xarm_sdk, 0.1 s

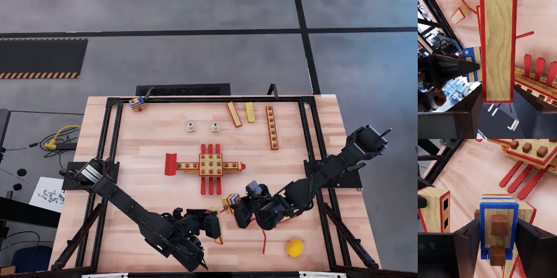R -148 -80 150, 17 71 -68, 62 -61 -49, 31. L -179 9 186, 48 -65 -59, 26 74 -62, 31. Camera -301 15 1024, 42 0 -91, -1 -100 0
right.set_servo_cartesian([-147.9, -80.4, 150.4, -144.2, -33.3, 23.6])
right.set_gripper_position(333)
left.set_servo_cartesian([-179.4, 9.3, 185.7, -133.6, 31.6, -170.3])
left.set_gripper_position(333)

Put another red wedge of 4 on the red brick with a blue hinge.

right.set_servo_cartesian([-148.2, -79.2, 151.1, -142.1, -32.2, 19.3])
right.set_gripper_position(0)
left.set_servo_cartesian([-176.3, 4.8, 184.6, -133.2, 31.3, -169.7])
left.set_gripper_position(0)
